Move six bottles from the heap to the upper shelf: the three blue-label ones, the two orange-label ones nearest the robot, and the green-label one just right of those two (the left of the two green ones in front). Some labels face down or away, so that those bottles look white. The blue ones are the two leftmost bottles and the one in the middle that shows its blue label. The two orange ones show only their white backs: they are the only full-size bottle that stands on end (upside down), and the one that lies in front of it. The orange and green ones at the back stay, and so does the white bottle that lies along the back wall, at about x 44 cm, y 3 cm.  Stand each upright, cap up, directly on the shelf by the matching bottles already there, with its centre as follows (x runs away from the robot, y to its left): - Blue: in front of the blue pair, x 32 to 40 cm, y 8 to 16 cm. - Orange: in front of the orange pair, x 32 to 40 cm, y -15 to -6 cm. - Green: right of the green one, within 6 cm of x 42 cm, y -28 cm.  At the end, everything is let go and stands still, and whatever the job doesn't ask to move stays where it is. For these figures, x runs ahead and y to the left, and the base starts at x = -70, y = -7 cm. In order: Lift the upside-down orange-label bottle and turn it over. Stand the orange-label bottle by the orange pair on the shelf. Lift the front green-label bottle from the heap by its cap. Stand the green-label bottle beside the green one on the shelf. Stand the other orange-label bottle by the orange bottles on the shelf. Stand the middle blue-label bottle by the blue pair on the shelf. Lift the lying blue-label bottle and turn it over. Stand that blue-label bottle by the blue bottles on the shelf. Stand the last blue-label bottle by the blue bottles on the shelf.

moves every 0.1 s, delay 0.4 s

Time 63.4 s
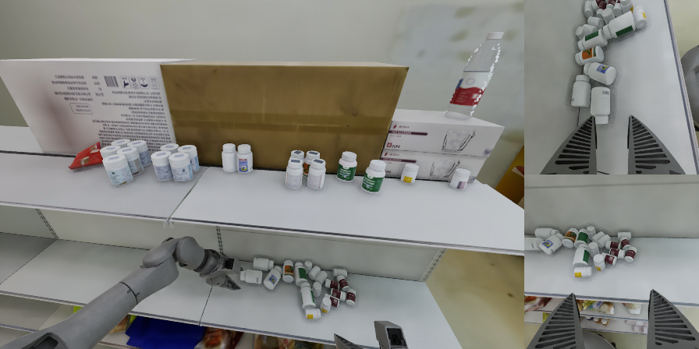C531 R570684326498574567600502500119e555594191 L477694379537587533490539408055e410589277 E500530

hold
L499502498
L499502498
L499502498
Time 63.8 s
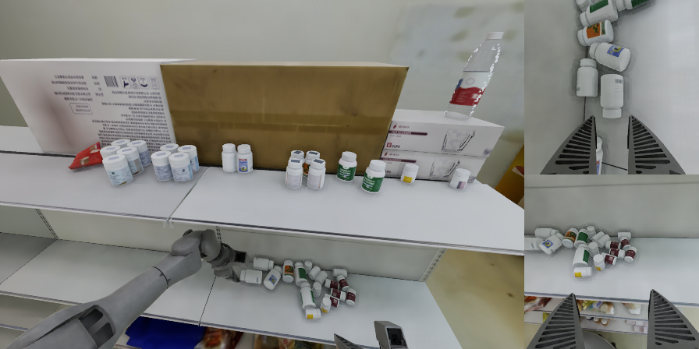C531 R570684326498574567600502500119e555594191 L477698388525590535491538408055e420589287 E500530

hold
hold
hold
hold
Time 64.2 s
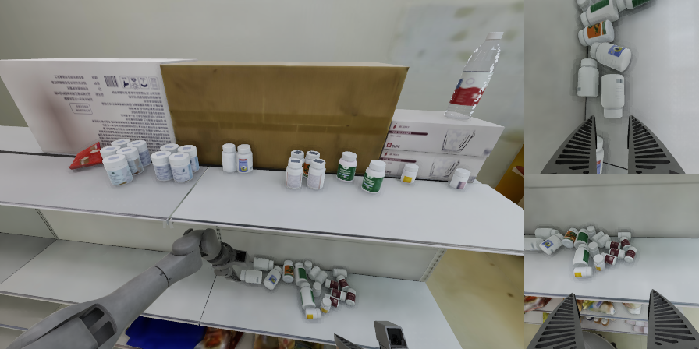C531 R570684326498574567600502500119e555594191 L476698388524591534490538408055e420589287 E500530

L502509503
L505518506
L509520509
L509518510
L508513509
L507509508
L505504505
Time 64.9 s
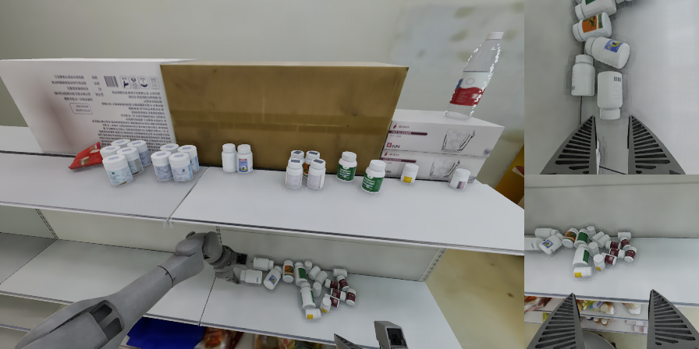C531 R570684326498574567600502500119e555594191 L477704389524591534490537408055e423588290 E500530

L504500503
L503498502
L503498501
L503499501
